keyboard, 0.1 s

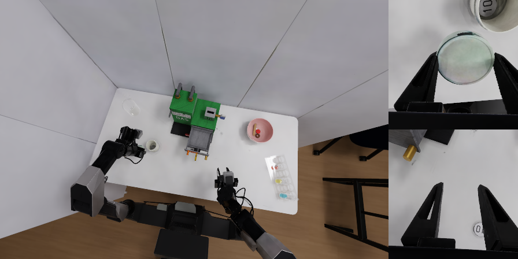R 142 816 23, -5 56 83, 100 -1 7, 38. L -296 850 126, 5 99 13, 96 -1 -29, 62. Camera 952, 0 96 27, 100 0 0

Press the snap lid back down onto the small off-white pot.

L> d2 f1 s1 x17
